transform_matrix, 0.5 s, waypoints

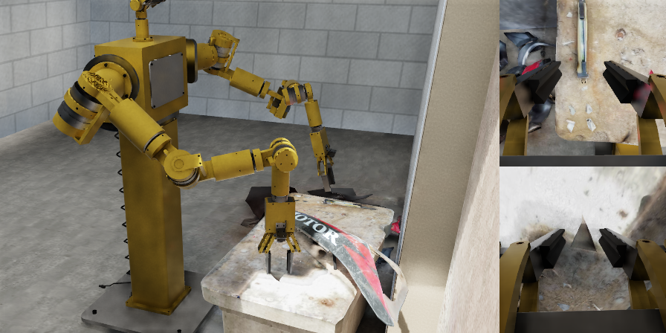R 521 -275 29, 0 1 -100, -91 -41 0, 49. L 542 313 74, 26 0 -96, -1 -100 0, 59. Camera 941 -1677 886, -32 88 -34, 94 34 0
right matrix: 0.407 -0.914 0.000 0.521 -0.914 -0.407 0.006 -0.275 -0.006 -0.002 -1.000 0.029; gripper: 0.049
left matrix: 0.965 -0.007 0.262 0.542 -0.007 -1.000 -0.002 0.313 0.262 0.000 -0.965 0.074; gripper: 0.059

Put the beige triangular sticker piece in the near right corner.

right matrix: 0.408 -0.913 -0.001 0.521 -0.913 -0.408 0.004 -0.277 -0.004 -0.001 -1.000 0.014
left gripper: 0.060
